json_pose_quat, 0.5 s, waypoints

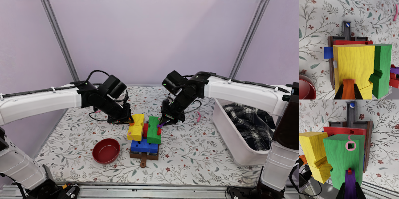R 235 -38 176, 3 46 -89, -9 -88 -46, 15. L 249 106 169, 24 -47 -85, -8 -88 46, 16. Camera -172 9 649, 77 2 -64, 2 -100 -1
{"right": {"position": [0.235, -0.038, 0.176], "rotation": [0.239, -0.970, 0.046, -0.001], "gripper": 0.015}, "left": {"position": [0.249, 0.106, 0.169], "rotation": [0.241, 0.962, -0.010, 0.127], "gripper": 0.016}}

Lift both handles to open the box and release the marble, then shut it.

{"right": {"position": [0.234, -0.038, 0.180], "rotation": [0.243, -0.969, 0.049, -0.006], "gripper": 0.000}, "left": {"position": [0.245, 0.104, 0.160], "rotation": [0.231, 0.966, -0.013, 0.116], "gripper": 0.000}}
